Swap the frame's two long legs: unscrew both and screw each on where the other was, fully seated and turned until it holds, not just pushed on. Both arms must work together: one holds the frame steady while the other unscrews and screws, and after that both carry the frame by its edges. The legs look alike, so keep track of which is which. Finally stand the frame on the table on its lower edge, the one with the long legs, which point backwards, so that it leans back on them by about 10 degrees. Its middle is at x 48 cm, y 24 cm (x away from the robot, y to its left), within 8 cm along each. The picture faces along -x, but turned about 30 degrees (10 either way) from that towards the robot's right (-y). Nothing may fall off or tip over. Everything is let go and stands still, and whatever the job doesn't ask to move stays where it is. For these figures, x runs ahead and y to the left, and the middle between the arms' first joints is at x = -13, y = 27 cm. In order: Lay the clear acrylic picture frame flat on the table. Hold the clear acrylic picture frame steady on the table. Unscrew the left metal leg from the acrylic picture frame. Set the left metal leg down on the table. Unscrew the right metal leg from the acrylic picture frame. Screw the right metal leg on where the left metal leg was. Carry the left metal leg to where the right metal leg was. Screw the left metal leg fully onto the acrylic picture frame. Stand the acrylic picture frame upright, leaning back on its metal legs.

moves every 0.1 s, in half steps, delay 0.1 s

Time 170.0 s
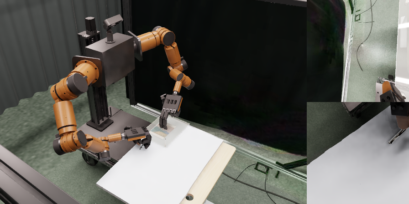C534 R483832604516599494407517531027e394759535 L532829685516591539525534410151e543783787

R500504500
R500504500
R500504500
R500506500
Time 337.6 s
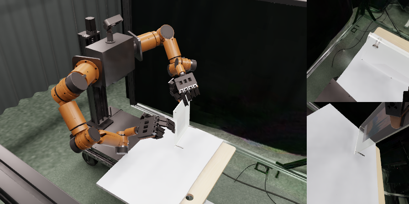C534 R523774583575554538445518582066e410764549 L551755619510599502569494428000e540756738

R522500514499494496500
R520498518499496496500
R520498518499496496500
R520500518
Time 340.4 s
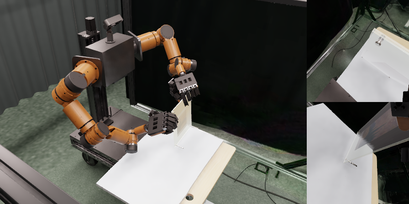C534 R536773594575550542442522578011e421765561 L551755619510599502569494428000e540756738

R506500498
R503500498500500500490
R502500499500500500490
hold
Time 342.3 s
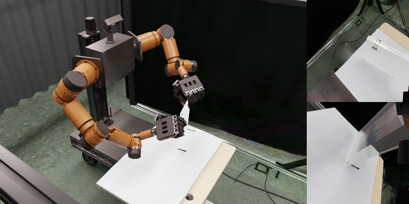C534 R546775588559558556425514565000e423756551 L557758617499600503578503438000e534755735

R521506488500488507500 L511508495501492509500
R518504488499490506500 L509506496500494507500
R515502490499492506500 L508506494501494504500e477496491
R516502492499490506500 L508506494501494504500e476494490
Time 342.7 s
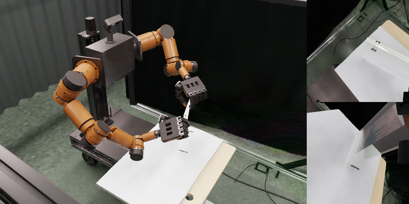C534 R550776586552560561419510558000e425753549 L559760615494600504581507442000e532754734

R516504492498492504500 L507506496500494507500
R514504493498494504500 L506504498501494504500
R513502494499494506500 L506502498501494504500
R511502495499494503500 L505504497501496504500
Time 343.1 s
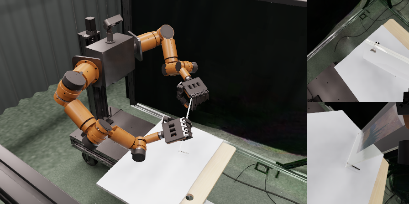C534 R553777585545562564416507553000e428750549 L561761615490599504584511446000e529752732

R511502495499494503500 L505504497499496503500
R509504496498494504500 L503502498499496503500
R508502494499496503500 L503504498
R507502496499496503500e500506507 L503502498501498502500
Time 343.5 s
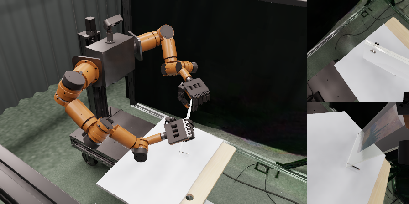C534 R555777584541563566413505549000e430748549 L562762614487599503585513449000e527751731

R506502498e499508506 L502502499502498503500e488494493
R507500496501498502500 L502502499499498503500
R505502497 L502502499
R506502498498498501500 L502502499501498502500
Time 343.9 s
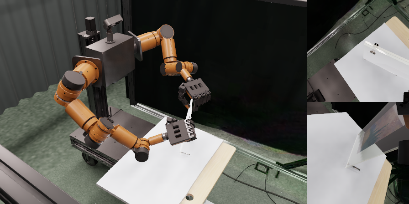C534 R556778584538564567412503547000e430749550 L563762614485599503585514450000e526751731

R504502499 L503502498
R503502498498498501500 L502500499499498503500
R504502499499496503500 L502502499
R506502498
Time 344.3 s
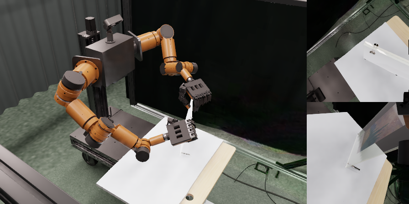C534 R557778583536565567411502545000e431748551 L563762614484599503586516451000e526750730

R505502497500498500500 L503502501501498502500
R503502498501496502500
R504502499 L502500499500498500500
R506502498498498501500 L503502498501498502500
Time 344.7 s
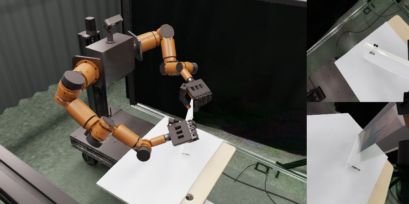C534 R558778583534564569410501543000e432748553 L564763613483598503586517453000e525750730

R503502498
R503502498498498501500 L502500499498498501500
Le489498498
hold
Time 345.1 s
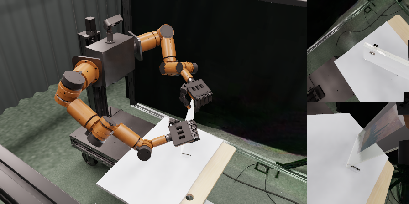C534 R559779583532565569409501541000e433748554 L564763613482598503587517454000e525749729

Re495508503
Re495508503
hold
hold
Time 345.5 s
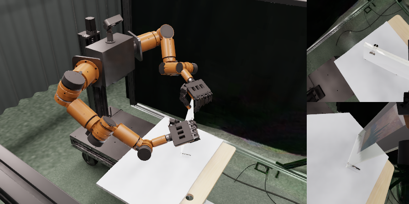C534 R559779583532565569409501541000e433749555 L564763613482598503587517454000e524749729

hold
R502504499 L500504500
R503508501 L500508500501500502500
R501508502501500502500 L500508500
R500506500 L500506500
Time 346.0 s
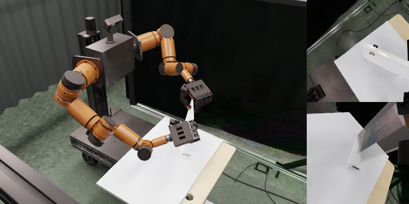C534 R559780583531565569409500541000e434750556 L564764613481598503587518454000e524749729

R500506500 L500506500
R501508502 L500506500
R501506502501498502500 L500504500501500502500
R500506500 L500504500
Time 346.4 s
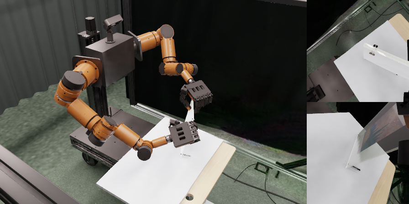C534 R559781583531565570409499541000e434751558 L564765613481598503587519454000e524749730

R500504500 L502504499
R501506502 L502506499
R500506500 L500504500
R500506500 L500504500
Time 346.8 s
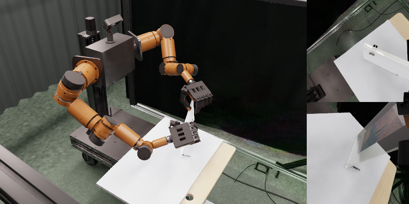C534 R560782583530565570409499541000e434752560 L565766613480598503587519454000e525749729

L500504500
L500504500503500501500
R500504500 L500506500
R501506502499500503500 L500506500
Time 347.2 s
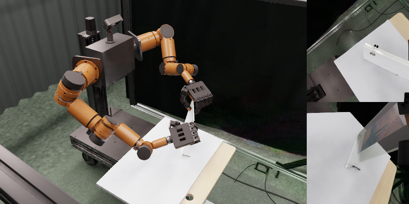C534 R560782582530565570409499541000e434753561 L565766613480598504587520454000e525749729

R501506502 L501506502
R498504501e502510521 L498508501
R499504503e502512521 L498506501
R500500500500500500500 L500500500
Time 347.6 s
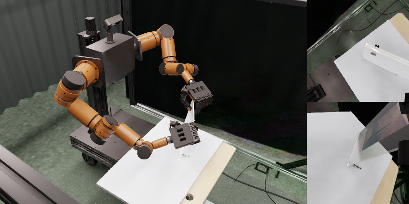C534 R560783583529565570408498540000e434753563 L565766613480598504587520454000e525749729

R500500500500500500500 L500500500
R502498499 L501490504
R501498502 L499482506
R504494509 L499486498
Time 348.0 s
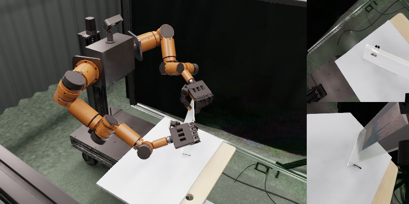C534 R560783583529565570409498540000e434753563 L565765613480598505587520454000e525748729

R501486509 L497478502
R498488501 L497486499
R499494498
hold
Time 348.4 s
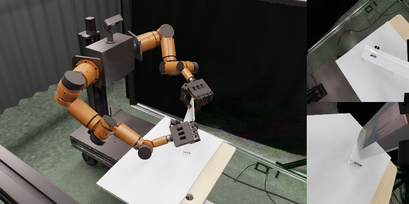C534 R560782584530565570409498541000e434752559 L565762613480598505587520454000e525747728

hold
hold
R500500500 L498502501496500501500
R499502498497500499500 L498506501
L499506503
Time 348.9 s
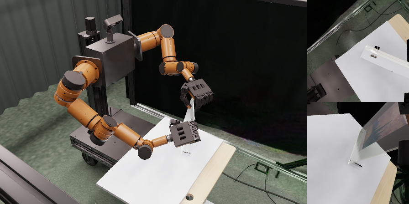C534 R560781584530565570409498541000e434752559 L565762613480598503587519454000e525748729

R499502498498500501500 L501504502497500499500
R499502498496500501500 L500504500
L498504501496500501500
R499500498 L498504501
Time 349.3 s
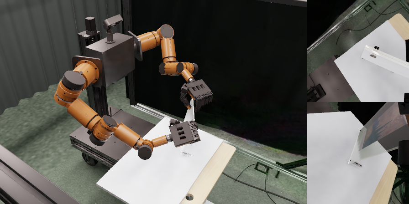C534 R560782584529567568409499541000e433751558 L565763613480598502587519454000e524749730

R499502498498500501500 L499506503
R499502498496500501500 L501504502496500501500
hold
R497502499 L498504501
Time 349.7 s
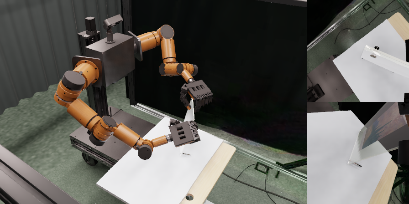C534 R559782584529568567409499541000e433751557 L564764614479598500586518453000e524752731

R497502499498502501500
R499502498496502501500 L500504500496500501500
hold
R498502501 L499504503
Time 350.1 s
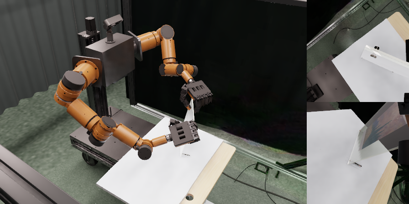C534 R559782583530569566409500541000e432750556 L564765614479598498586518453000e524753732

R498502501 L499504503
R499502498496500501500 L499504503497500499500
hold
hold
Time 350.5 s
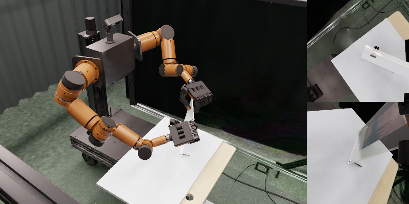C534 R559783584530570565409500541000e432750555 L564766614479598497586517453000e524754733

hold
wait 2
R500502500498500501514 L500500500497500499514
R500502500498500501509 L500500500497500499508
hold
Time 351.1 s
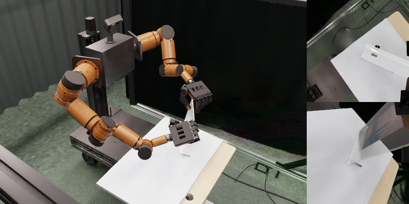C534 R559783583529570565409500541013e432750555 L564766614479598496587517453011e524754733

hold
hold
hold
hold
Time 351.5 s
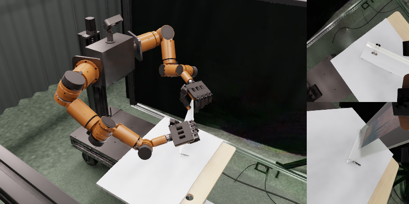C534 R559783583529571564409500541009e432750555 L564766614479598496587517453007e524755733

R497500499500500500512 L497500499500500500512
R493498500500500500512 L496498501500500500512
R491498501500500500518 L493498500500500500517
R491498501502500499515 L493500500500500500514
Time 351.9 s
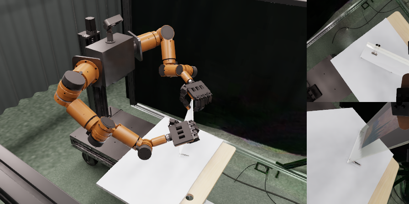C534 R558783584529571564409500541027e431750553 L564766614479598496587516453024e524755733

R493498500502500499519 L490498500500500500518
R493500500500500500514 L488498501500500500514
R494500499500500500514 L488498501500500500513
R497498499500500500509 L490500500500500500508
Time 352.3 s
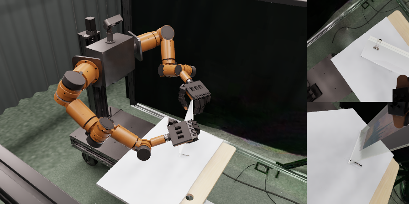C534 R557782584530570565409500541055e430750551 L562765614479598496587516453051e522755733

R497498488 L496490501
R496500476 L503482501
R498500472 L504480499
R499500481 L503486501
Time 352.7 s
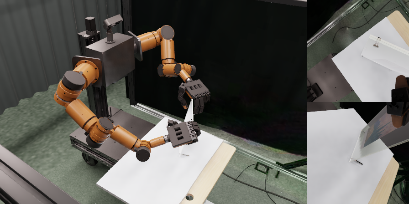C534 R556782580529570565409500541061e430749550 L561763614479598496586517453056e521754732

R499500481 L503484501
R498500475 L504478499
R496502473 L504476499
R498502472 L504478499
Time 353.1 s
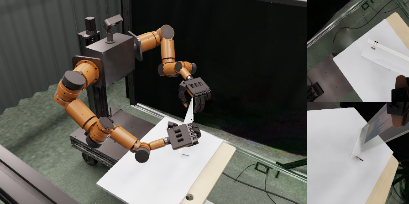C534 R556782575529570565409500541061e430749550 L562759614479598496586517453056e522752731

R499500474 L504478499
R498500487 L502486499
R498500487 L502488499
R499500481 L503484501
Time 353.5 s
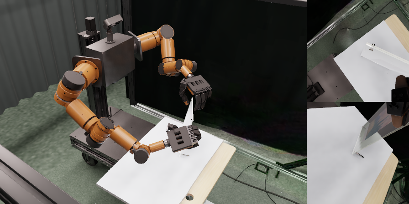C534 R555782571530570565409500541061e430749551 L562755614479598496587516453056e523750730

R499502481 L503484501
R499502484 L503486501
R499502484 L504486499
R498502487 L504488499
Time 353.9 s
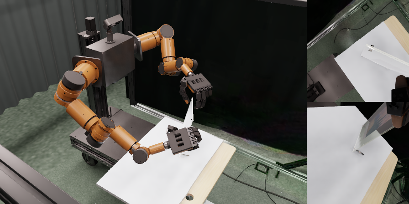C534 R555782567530570565409500541061e431750553 L563752614479598496586517453056e523748729

R499502488 L503490501
R499500488 L502490499
R499502491 L502492499
R499502491 L501494502
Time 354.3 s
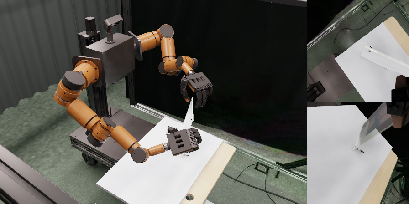C534 R555782564530570565409500541061e432752557 L563749614479598496587516453056e524747728

R500502493 L501494502
R498502494 L500496500
R498504494 L500496500
R500502493
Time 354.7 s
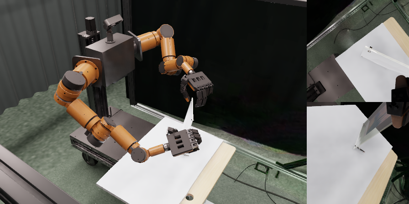C534 R555782562530571564409500542061e432752558 L564748614479598496587516453056e524746728

R500502493 L502498499
R498504494 L502498499
R499504496 L500496500
R499504496
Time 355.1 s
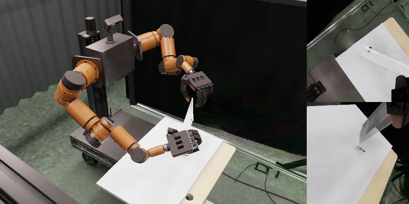C534 R555782561530570564409500542061e432753556 L564748614479598496587516453056e524746727

R498504494 L500498500
R500504493 L500498500
R501504494 L500498500
R499504496 L501498502
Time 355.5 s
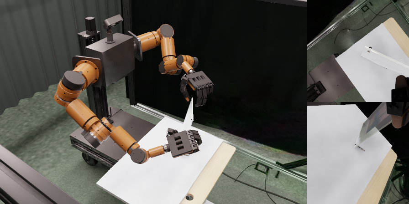C534 R555782560530570564409500542061e432752555 L564747614479598496587516453056e524746727

R498504494 L503498501
R498504494 L502498499
R498504494 L500496500
R499502496
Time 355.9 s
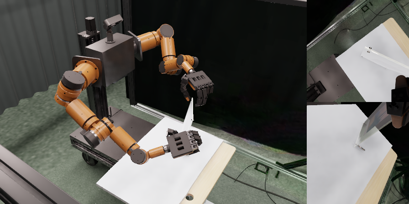C534 R555782559530570565409501541061e432752554 L564747614479598496587516453056e524745727

hold
Re498506504
hold
R499504498
